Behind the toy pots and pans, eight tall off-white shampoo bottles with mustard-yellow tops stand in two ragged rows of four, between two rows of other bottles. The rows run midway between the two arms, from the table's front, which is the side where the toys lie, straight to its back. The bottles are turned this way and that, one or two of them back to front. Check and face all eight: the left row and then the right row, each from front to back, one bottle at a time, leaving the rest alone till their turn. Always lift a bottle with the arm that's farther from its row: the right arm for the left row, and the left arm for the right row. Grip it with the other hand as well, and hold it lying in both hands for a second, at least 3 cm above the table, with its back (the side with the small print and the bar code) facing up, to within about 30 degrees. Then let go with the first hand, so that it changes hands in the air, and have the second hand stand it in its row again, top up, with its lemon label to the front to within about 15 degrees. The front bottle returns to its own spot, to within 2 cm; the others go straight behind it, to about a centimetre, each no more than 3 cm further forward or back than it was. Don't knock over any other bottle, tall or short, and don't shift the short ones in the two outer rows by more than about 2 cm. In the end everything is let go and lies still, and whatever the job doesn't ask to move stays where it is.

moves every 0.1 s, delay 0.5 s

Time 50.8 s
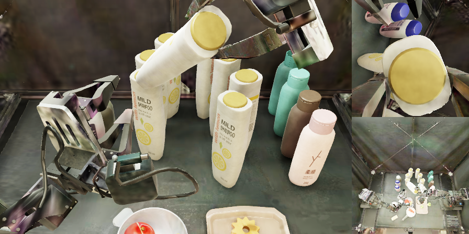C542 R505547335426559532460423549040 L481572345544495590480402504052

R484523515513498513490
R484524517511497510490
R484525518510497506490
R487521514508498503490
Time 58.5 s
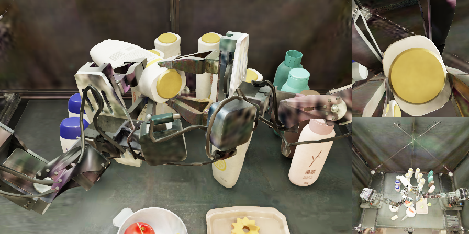C542 R494569349409507540502403523041 L490571356545498589479403509039

L500496500
R503503501 L500497500
R506505502 L500497500
R515507506 L496499491494502499490
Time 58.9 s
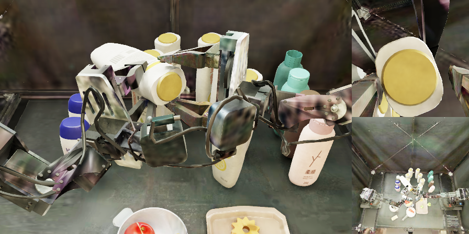C542 R494569349409507540503403523053 L490572356545499589479403510039

R524508510 L493502482488504497490
R535507511 L490494482482507497490
R542510509 L491485485480509498490
R532513504499501497500 L493484493485506498490
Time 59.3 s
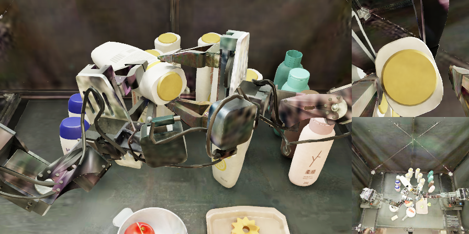C542 R494569349408507539503403523053 L490572356546498589479403509039

R525515506495503497500 L491476502485506498490
R524516510491505496500 L489468506482508499490
R522516515487508496500 L486458512480510497490
R517516517485510496500 L485456515480511497490
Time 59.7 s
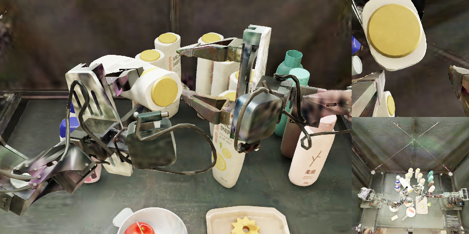C542 R504566350408504539505403522053 L488571351552513585480406527039

R511518514487508497500 L490466512485508497490
R506514516485510497500 L489468510485508496490
R504510520483512497500 L488468509483511497490
R500508523480513498500 L487467507480513496490
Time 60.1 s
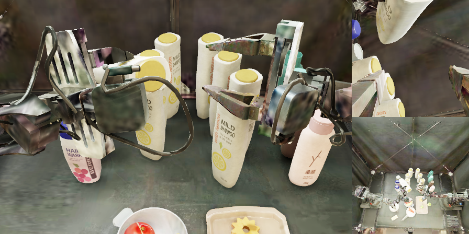C542 R512566352410506543507404529053 L484564352559530575486412546039

R497509525478514498500 L487470505478512494490
R494510526478514497500 L492479497477512492490
R492510526478514497500 L496485492477512491490
R490510525478514497500 L501492489477512490490
